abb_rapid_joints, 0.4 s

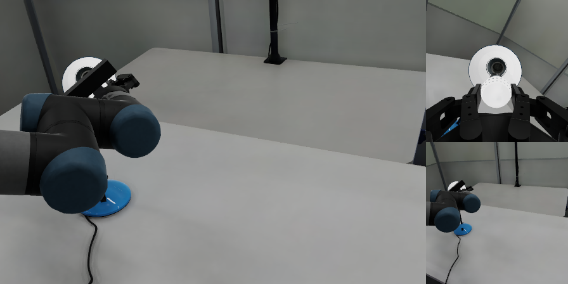R joints -217 -90 113 -92 -11 -137, 574 42 356, 53 83 -18, 80 -42 43, 41. Camera 11 -633 747, 68 50 -53, 54 -84 -10
MoveAbsJ [-216.6,-90.0,113.3,-92.2,-11.1,-137.5], vmax, fine, tool0;
g_MoveTo 40.9;

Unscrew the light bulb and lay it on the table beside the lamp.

MoveAbsJ [-219.5,-82.2,114.7,-97.7,-16.5,-131.5], vmax, fine, tool0;
g_MoveTo 0.8;
